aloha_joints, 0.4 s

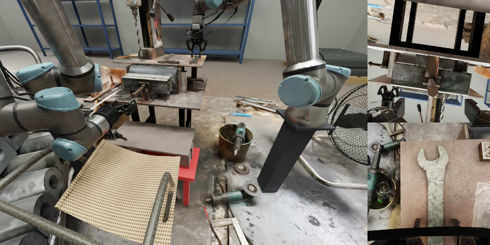R joints 120 -63 76 -97 -84 44, 479 -85 191, -13 3 -99, 25 97 0, 46. L joints -69 -64 138 -74 -57 172, 38 258 78, 98 -21 0, 20 97 -14, 87. Camera -557 5 368, 83 -1 -56, -1 -100 0
[-1.198, -1.118, 2.416, -1.297, -0.987, 3.001, 0.99, 2.096, -1.103, 1.333, -1.698, -1.475, 0.770, 0.53]

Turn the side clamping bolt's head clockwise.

[-1.198, -1.118, 2.416, -1.297, -0.987, 3.001, 1.00, 1.959, -1.411, 1.768, -2.049, -1.207, 0.656, 0.53]
